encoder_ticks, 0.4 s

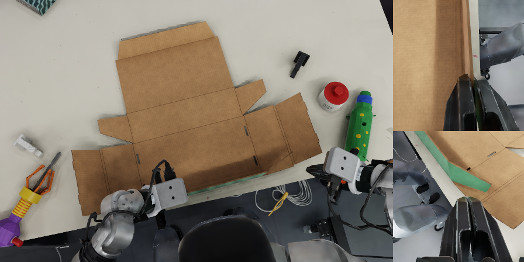R joints 39 -59 -50 -33 40 30 69, 161 -228 130, 42 61 -67, 82 -57 0, 0. L joints -20 46 -18 -47 -5 56 -69, 183 40 67, 4 -72 -70, -100 -2 -4, 2. Camera 76 37 933, 27 -6 -96, -23 -97 0
2491,1371,1481,1675,2501,2388,2838,0,1822,2570,1840,1511,1994,2685,1264,2

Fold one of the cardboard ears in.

2491,1371,1481,1675,2501,2388,2838,0,1825,2571,1840,1504,1993,2690,1266,0
